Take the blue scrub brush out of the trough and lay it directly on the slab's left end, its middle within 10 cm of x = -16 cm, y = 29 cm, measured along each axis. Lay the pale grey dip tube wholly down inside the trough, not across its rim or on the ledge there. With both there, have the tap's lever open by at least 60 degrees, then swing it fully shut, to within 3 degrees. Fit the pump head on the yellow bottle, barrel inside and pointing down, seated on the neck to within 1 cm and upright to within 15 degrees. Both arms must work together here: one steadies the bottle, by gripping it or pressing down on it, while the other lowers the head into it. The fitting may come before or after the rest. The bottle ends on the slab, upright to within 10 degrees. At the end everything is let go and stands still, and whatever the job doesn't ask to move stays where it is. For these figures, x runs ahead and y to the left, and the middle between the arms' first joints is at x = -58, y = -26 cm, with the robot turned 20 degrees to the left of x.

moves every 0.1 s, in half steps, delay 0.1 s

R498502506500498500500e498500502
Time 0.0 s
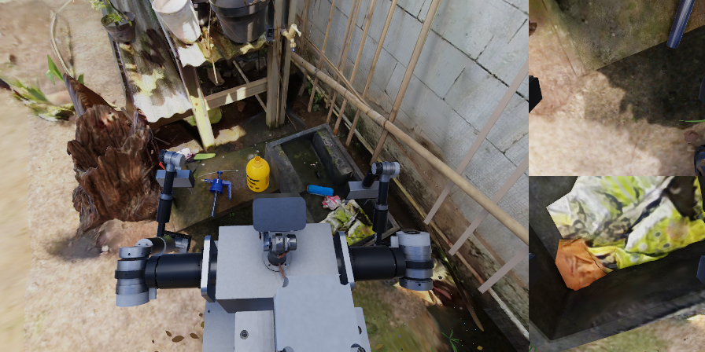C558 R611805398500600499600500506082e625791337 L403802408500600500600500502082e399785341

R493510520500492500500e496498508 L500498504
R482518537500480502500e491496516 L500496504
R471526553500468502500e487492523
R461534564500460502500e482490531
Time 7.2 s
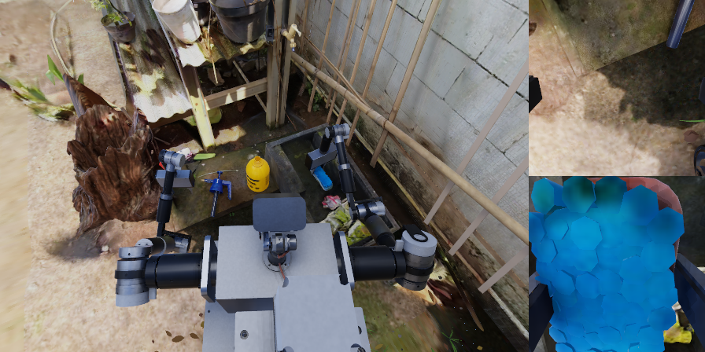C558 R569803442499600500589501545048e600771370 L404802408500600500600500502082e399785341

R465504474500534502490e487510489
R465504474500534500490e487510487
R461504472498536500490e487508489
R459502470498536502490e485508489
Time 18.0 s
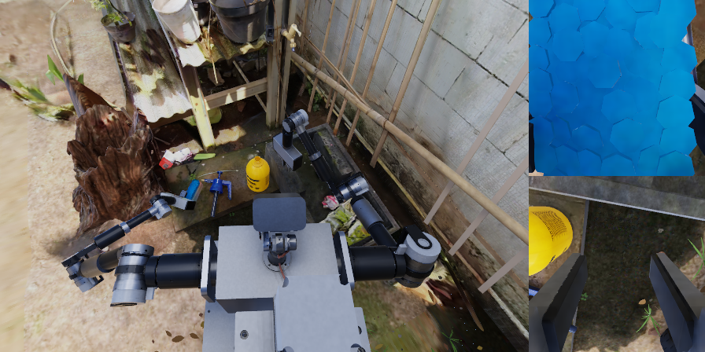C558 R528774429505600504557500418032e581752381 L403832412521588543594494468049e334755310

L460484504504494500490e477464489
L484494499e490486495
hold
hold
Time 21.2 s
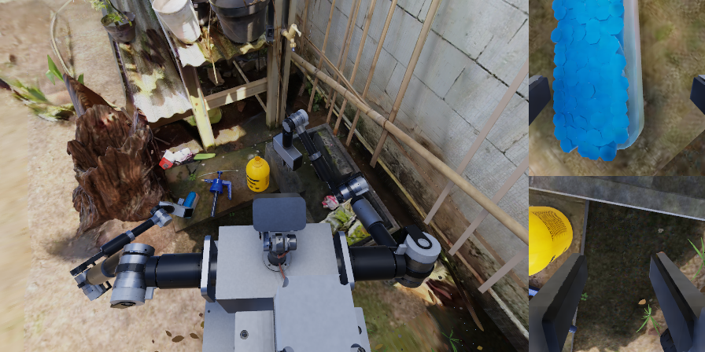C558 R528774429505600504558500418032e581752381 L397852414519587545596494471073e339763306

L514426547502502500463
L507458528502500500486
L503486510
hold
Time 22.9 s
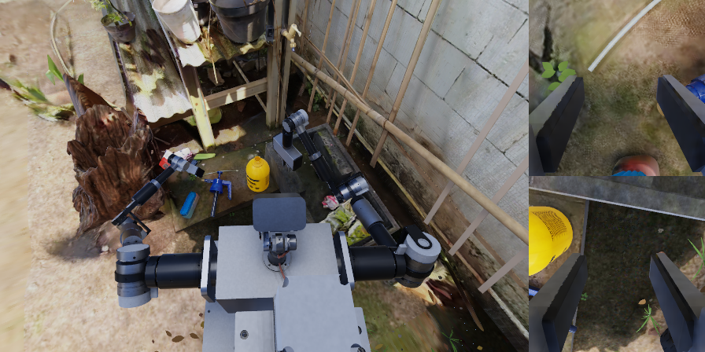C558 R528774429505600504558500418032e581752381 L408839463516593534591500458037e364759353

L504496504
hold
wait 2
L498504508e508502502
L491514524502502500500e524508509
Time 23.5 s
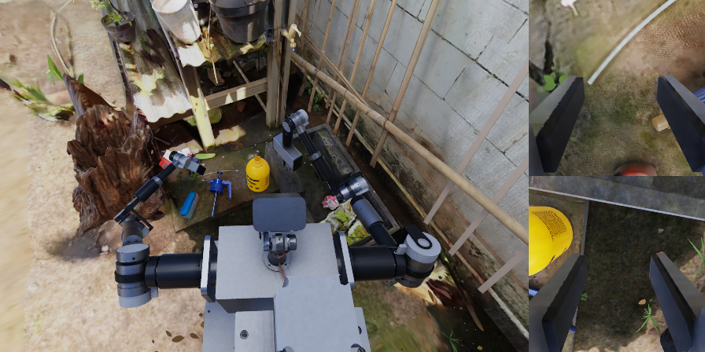C558 R528774429505600504558500418032e581752381 L409838464516593534590500457037e366758356

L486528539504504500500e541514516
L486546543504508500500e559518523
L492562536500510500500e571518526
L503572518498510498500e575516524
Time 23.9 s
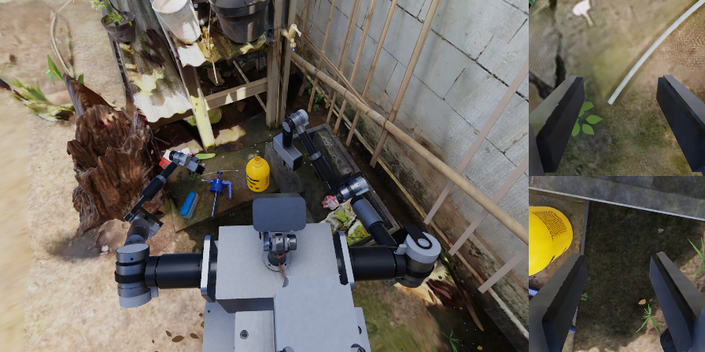C558 R528774429505600504558500418032e581752381 L405846472517592535588502452037e375761359

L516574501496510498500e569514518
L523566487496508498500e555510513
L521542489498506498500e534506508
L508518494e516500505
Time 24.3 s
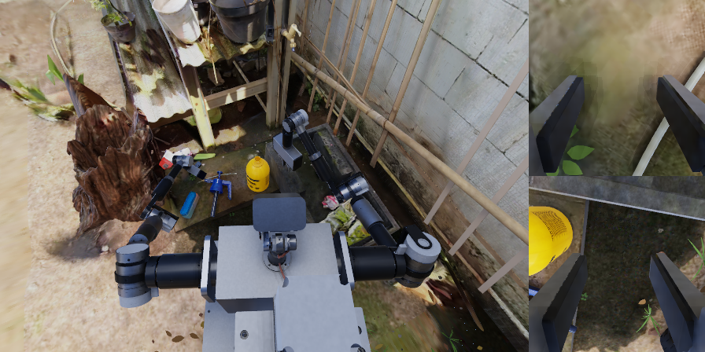C558 R528774429505600504558500418032e581752381 L407860472520593532584500446037e387764363

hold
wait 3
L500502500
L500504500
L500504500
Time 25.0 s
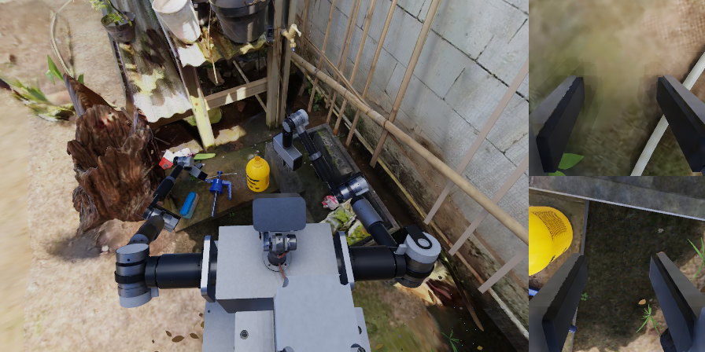C558 R528774429505600504558500418032e581752381 L408862471521593532584500446037e389764363

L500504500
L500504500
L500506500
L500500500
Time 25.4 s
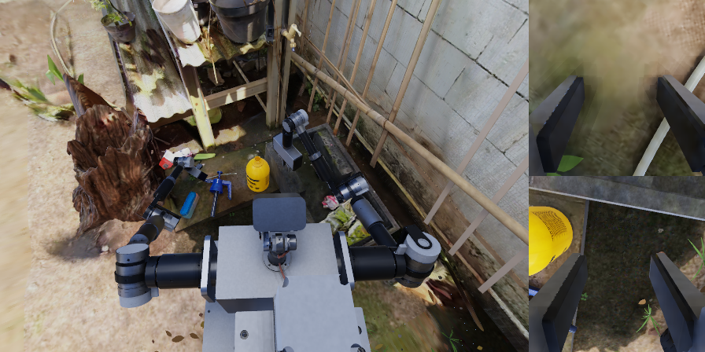C558 R528774429505600504558500418032e581752381 L408862471521593532584500446037e389764363

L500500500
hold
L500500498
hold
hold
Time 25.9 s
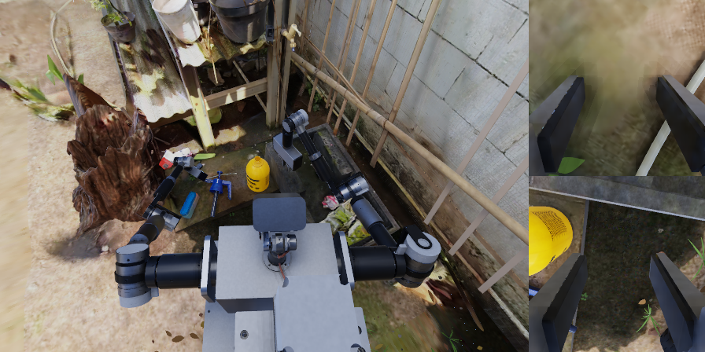C558 R528774429505600504558500418032e581752381 L408862472520593532584500446036e389764363

hold
L500486498500500500488
L500474498500502500488
L498482492498510502495
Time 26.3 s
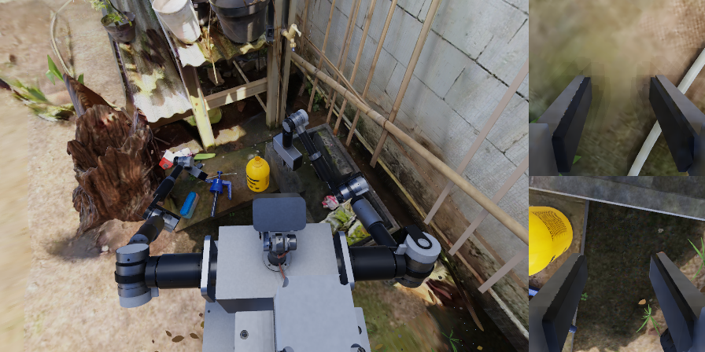C558 R528774429505600504558500418032e581752381 L408861471521593531584499446028e388764363

L497492486496516504500
L499496486496516504500
L498496492496512504500
L498498492498510504500
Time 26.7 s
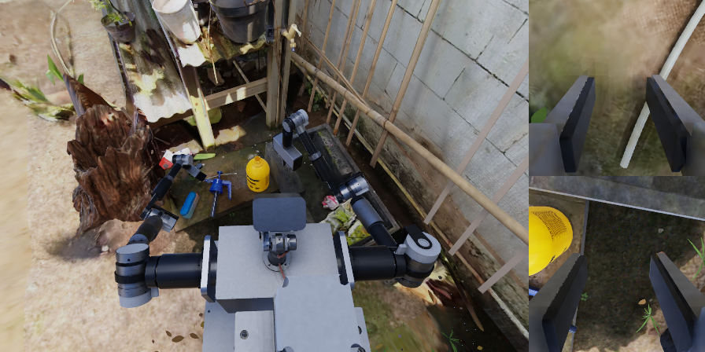C558 R528774429505600504558500418032e581752381 L408859469522594527578500437026e387763363

L501500490498510502500
L501500490498510502500
L498500492498510502500
L498500492498510502500
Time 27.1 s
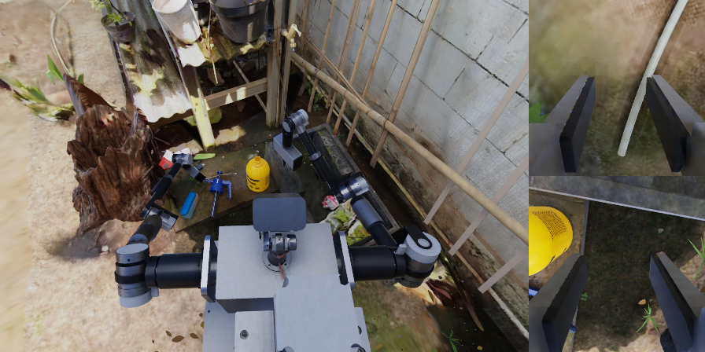C558 R528774429505600504558500418032e581752381 L408859467522595524573500432026e386763364

L498500494498508502500
L500500494498506502500
L500500496498506502500
hold
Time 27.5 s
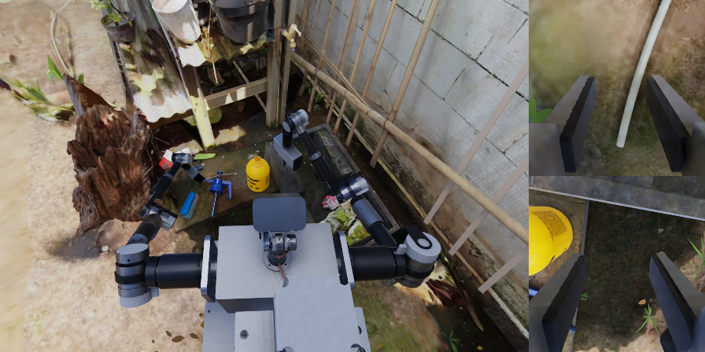C558 R528774429505600504558500418032e581752381 L408859465522595521569500428026e386762364

L500498498500504502500
L500498496498506502500
L500500494
L498498496500504502500
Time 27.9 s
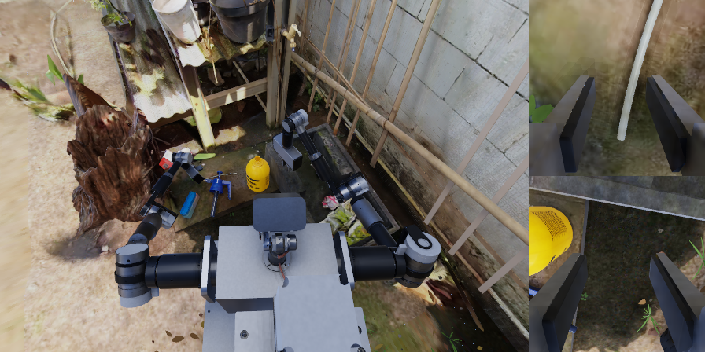C558 R528774429505600504558500418032e581752381 L407859464522596519567500425026e387761365

L498500496500506502500
L500500496498506502500
L500500496498506502500
L500500496
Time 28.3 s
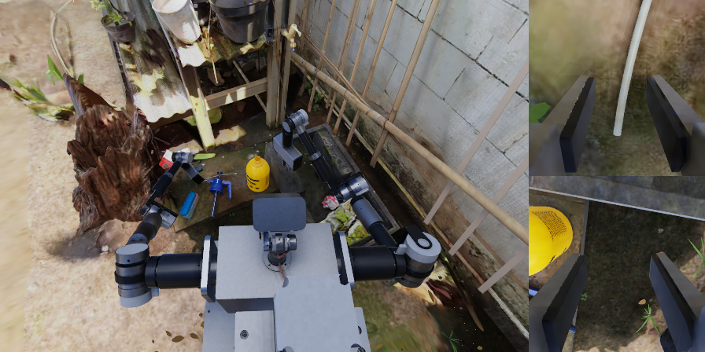C558 R528774429505600504558500418032e581752381 L407859463521596517564500423026e387761365

L500500496500506500500
L498498496498506500500
hold
hold
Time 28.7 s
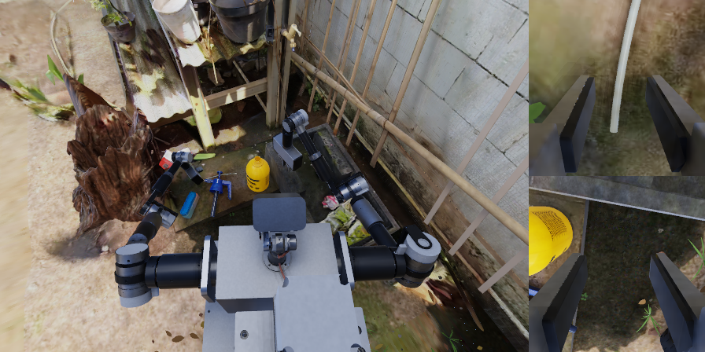C558 R528774429505600504558500418032e581752381 L407859462522596515561499421026e387760366

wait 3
L500502500
L500504500
L502506500
L502506500
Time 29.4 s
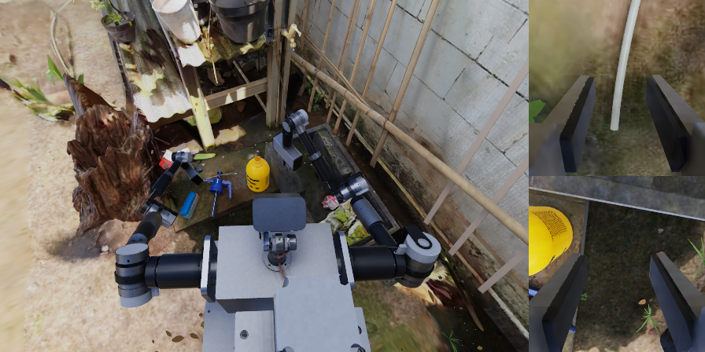C558 R528774429505600504558500418032e581752381 L407860462521596515561499421026e387760366

L500504500
L500504500
L500504500
L500504500
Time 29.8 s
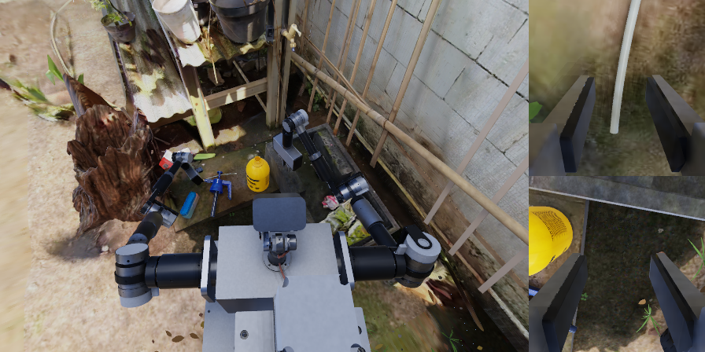C558 R528774429505600504558500418032e581752381 L407861462521597515561499420026e388760366

L500506500
L500506500
L502504500
L500504500
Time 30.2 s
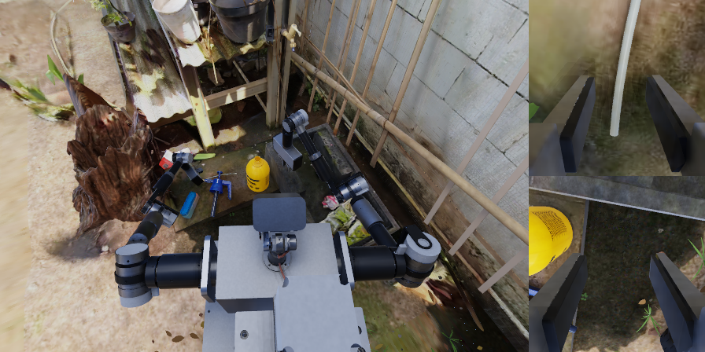C558 R528774429505600504558500418032e581752381 L407862462521597515561499420026e388759367

L500506500
L500504500
L500504500
L500504500
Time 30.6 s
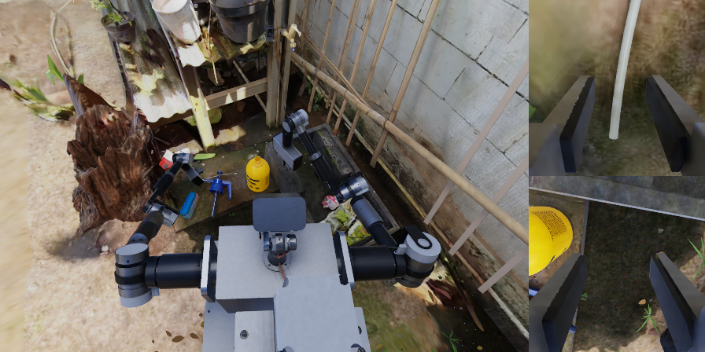C558 R528774429505600504558500418032e581752381 L407863462521597515560499420026e389759367

L500506500
L502506500
L502504500
L500504500
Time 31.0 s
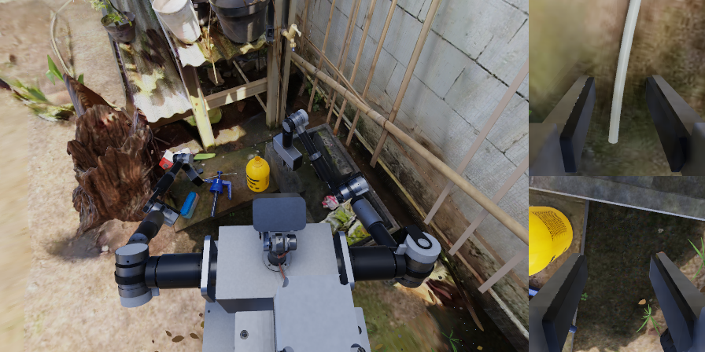C558 R528774429505600504558500418032e581752381 L407864462521597515560499420026e390759368

hold
L500500500
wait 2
L500500498
L498498498
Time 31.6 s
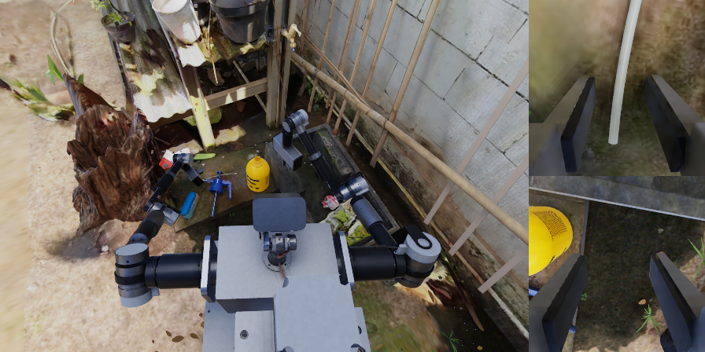C558 R528774429505600504558500418032e581752381 L408864462521597515560499420025e390759368

hold
hold
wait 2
L502500498500502500495
L502502496502502498495
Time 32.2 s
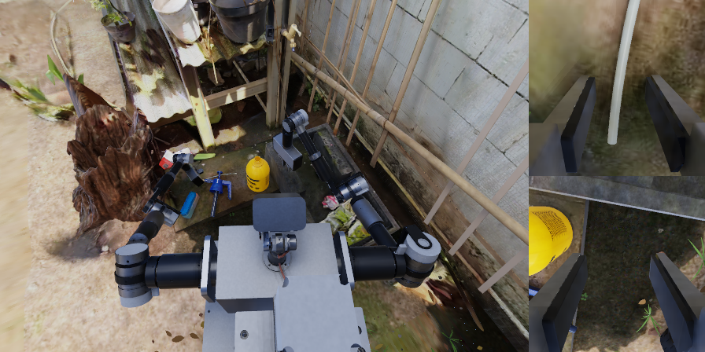C558 R528774429505600504558500418032e581752381 L408864462521597515560499420024e389759367

L502502494502504498500
L500502494
L500500498500502500495
L500500498500502500495
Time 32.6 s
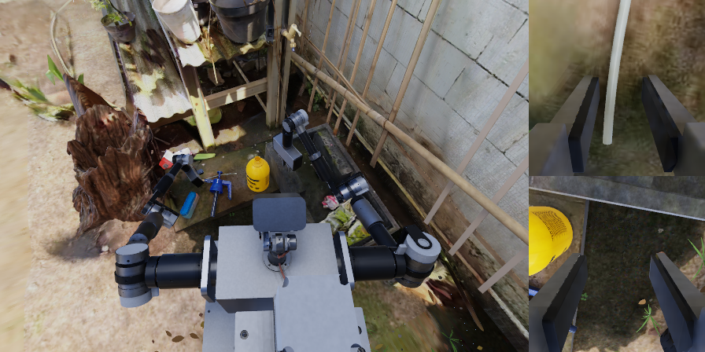C558 R528774429505600504558500418032e581752381 L408864461522596515559499419020e388760366

L500500498500502500495
L500500500500500500495
L500500500500500500495
L500500500500500500495
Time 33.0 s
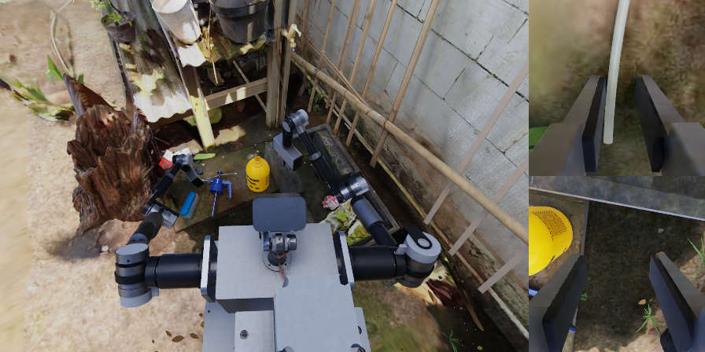C558 R528774429505600504558500418032e581752381 L408864461523596515558499419014e388760366

L500500500500500500495
L500500500500500500495
L502500500500500500495
L500500500500500500495
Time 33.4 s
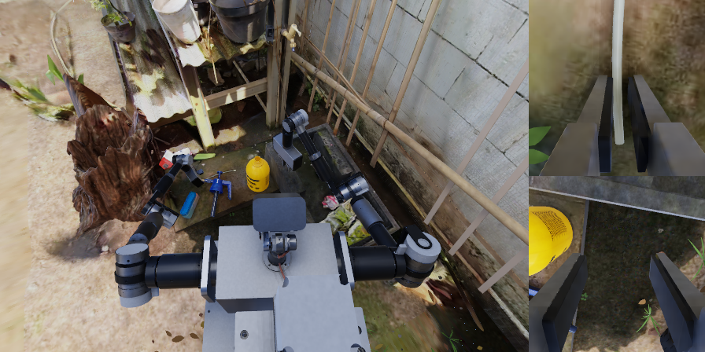C558 R528774429505600504558500418032e581752381 L408864461523596515558499419007e388760366

L500500500500500500495
L500500500500500500495
L500492500500494500507
L500484500500490500500
L498482500502480500500
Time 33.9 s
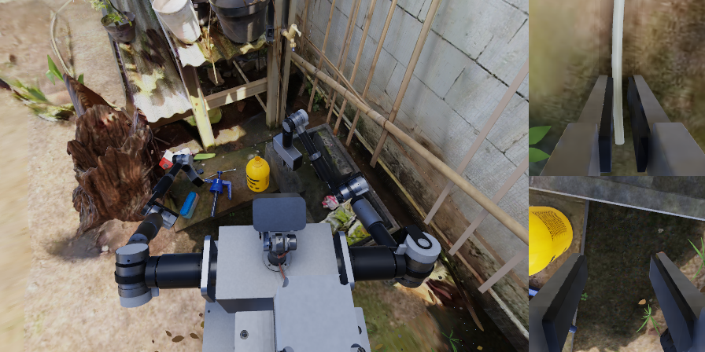C558 R528774429505600504558500418032e581752381 L408862461523596516561499421007e387761365

L500482500502470500500
L498486498500466500500
L498486498500464500500
L500474498500468500500
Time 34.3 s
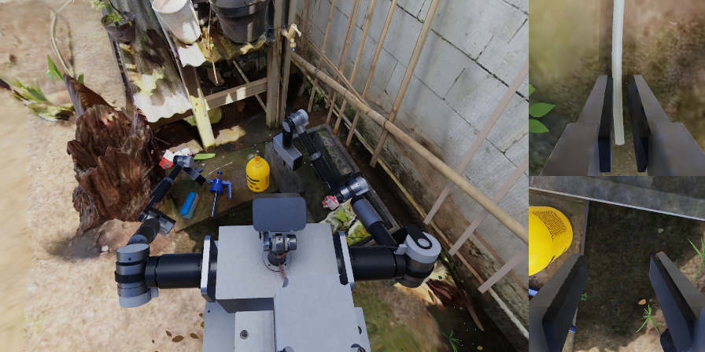C558 R528774429505600504558500418032e581752381 L408859461518596521577499436007e384766360

L500462498500472500500
L500432502500484500500
L500410500500494500500
L506396500
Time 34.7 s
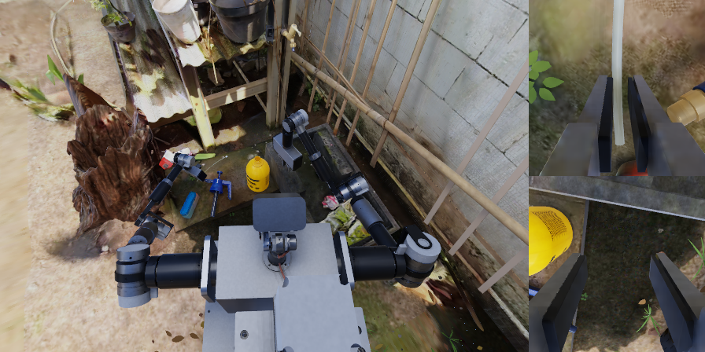C558 R528774429505600504558500418032e581752381 L408848460514596523587499450007e381767356

L514394497
L535398490
L549402484502498500500
L557404481
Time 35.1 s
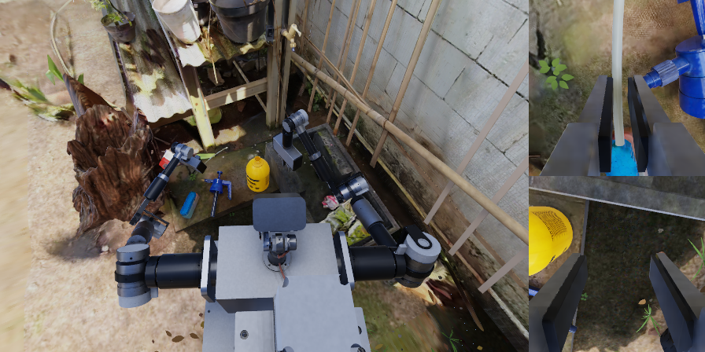C558 R528774429505600504558500418032e581752381 L413826459514596523588499452007e377765357

L559406479500498500500
L561406479
L561404481502498500500
L561406479
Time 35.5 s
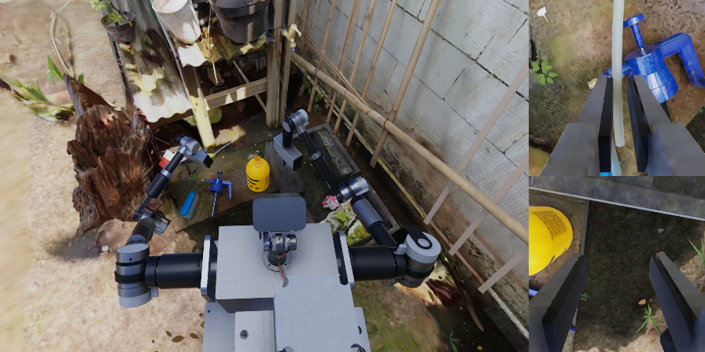C558 R528774429505600504558500418032e581752381 L425807454513597523589499454007e380763360

L563406479502498498500
L553420483
L543434486
L522464493
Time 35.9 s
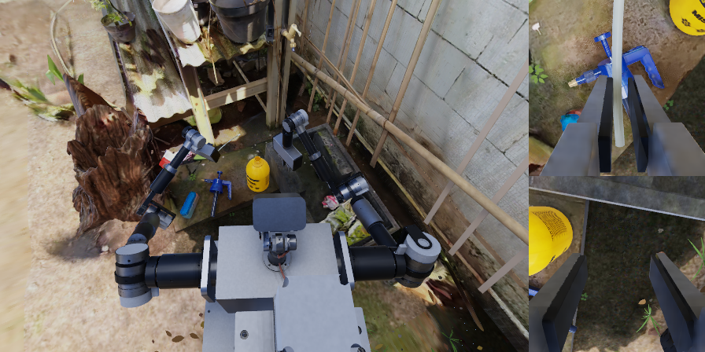C558 R528774429505600504558500418032e581752381 L436789450513596524589499455007e384759365

L508488500
hold
hold
L533512488498502502500e520508501
L617538452496508504500e566526501
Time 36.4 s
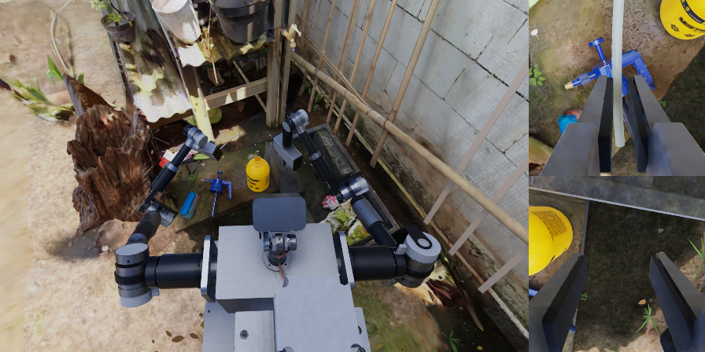C558 R528774429505600504558500418032e581752381 L439786449513596525589499454007e389759367

L713556403494518504500e618544498
L769550362496526502500e655550488
L774524342502526498500e663544476
L730498352504522494500e642530471
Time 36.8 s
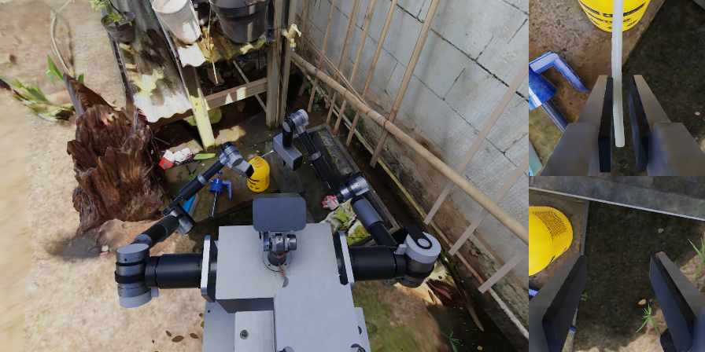C558 R528774429505600504558500418032e581752381 L482795428513597520583500444007e410766366

L645488399504516494500e593514479
L558492459502506498500e539504490
L512498493
hold
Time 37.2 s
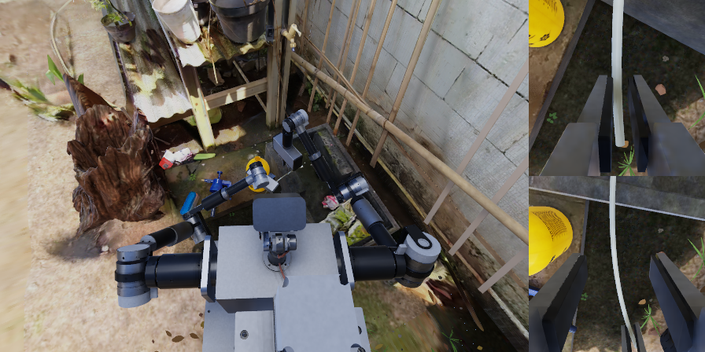C558 R528774429505600504558500418032e580752381 L508794410518596521578500437007e428770362

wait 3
R498542504500498498500e497522484
R494620506502492496500e492566452
R494638500502488494500e493574440
R499574490500494496500e496540466
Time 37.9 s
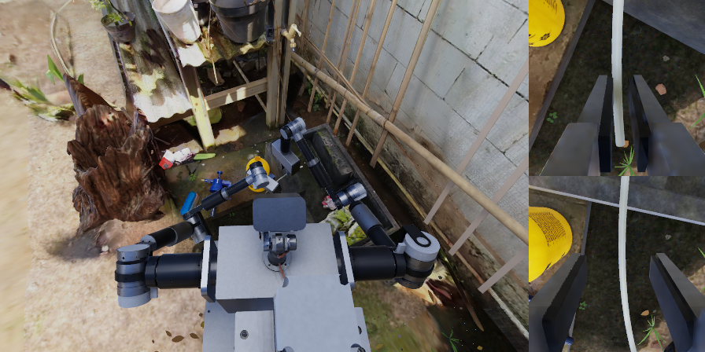C558 R527789430507600506561501421032e580758376 L508794410518596521578500437007e428770362

R500516494
hold
hold
hold
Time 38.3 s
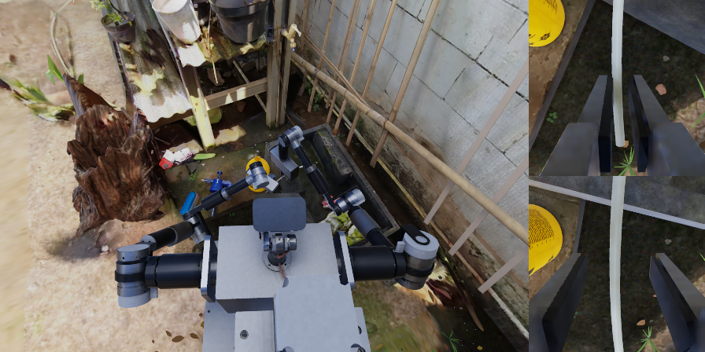C558 R527795429508599506562500422032e579763372 L508794410518596521578500437007e428770362

R500500500500500500495
R500500500500500500495
R500500500500500500492
R500500500500500500492
R500500500500500500492
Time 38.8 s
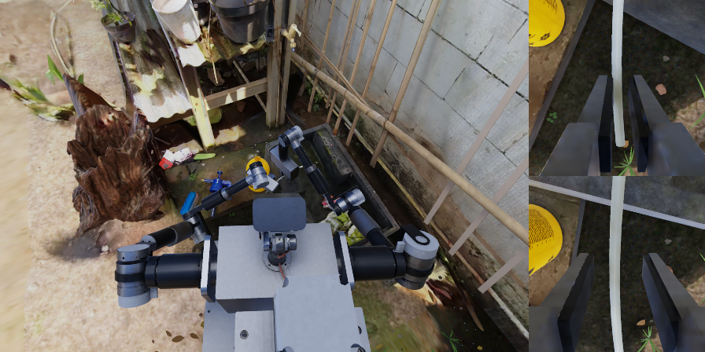C558 R527795429508599506562500422023e579763372 L508794410518596521578500437007e428770362

R500500500500500500492
R500500500500500500492
R500500500500500500493
R500500500500500500494
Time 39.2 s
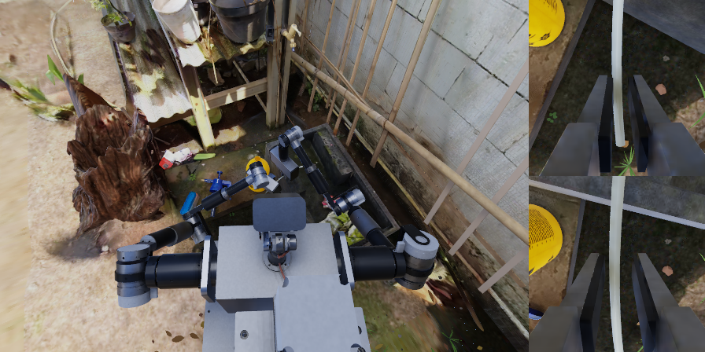C558 R527795429508599506562500422012e579763372 L508794410518596521578500437007e428770362

R500500500500500500495
R500500500500500500495
hold
hold
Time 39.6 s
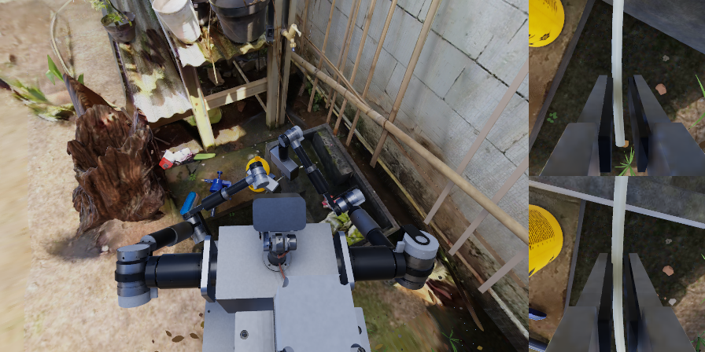C558 R527795429508599506562500421005e579763372 L508794410518596521577500437007e428770362

hold
R500500500500500500506
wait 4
L500500500500500500519
L500500500500500500519
L500500498500500500506
